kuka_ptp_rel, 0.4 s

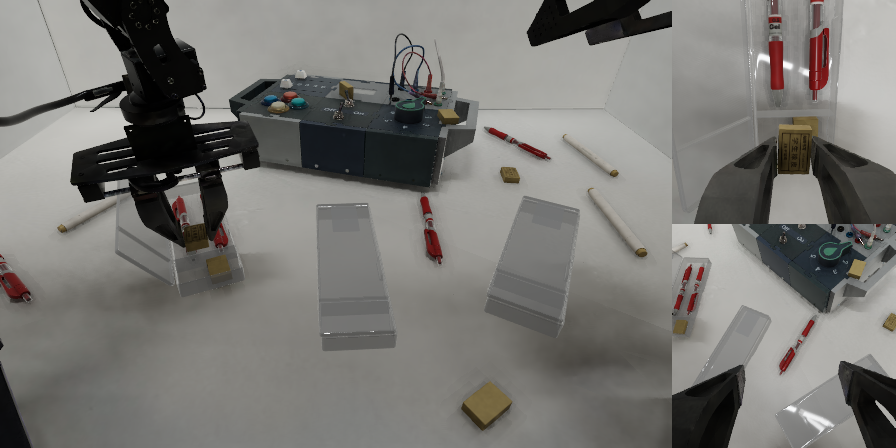R joints 30 -53 63 3 33 2, 212 -163 255, 60 41 -69, 49 -87 -9, 68. L joints -35 3 52 15 29 -70, 226 157 65, 14 3 -99, 35 -94 3, 21. Camera -104 13 312, 81 0 -59, -1 -100 0

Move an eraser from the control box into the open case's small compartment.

L: PTP_REL {A1 -0.19, A2 1.56, A3 1.39, A4 2.36, A5 -2.66, A6 -4.41}
L: GRIP(0.0)
